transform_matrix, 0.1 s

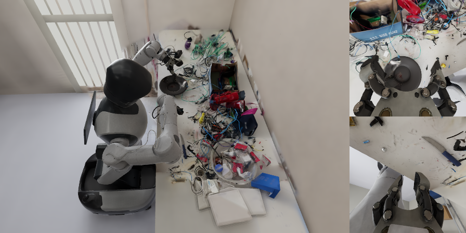R 257 37 106, 0 2 -100, 60 -80 -1, 30. L 355 445 241, 74 -31 -59, -39 -92 -2, 121. Camera 270 -693 1184, 3 61 -80, 100 -4 0
right matrix: 0.802 0.597 0.005 0.257 0.597 -0.802 0.019 0.037 0.015 -0.012 -1.000 0.106; gripper: 0.030
left matrix: 0.540 -0.394 0.744 0.355 -0.247 -0.919 -0.307 0.445 0.805 -0.018 -0.593 0.241; gripper: 0.121

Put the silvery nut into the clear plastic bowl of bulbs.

right matrix: 0.800 0.600 0.003 0.252 0.600 -0.800 0.009 0.069 0.008 -0.005 -1.000 0.091
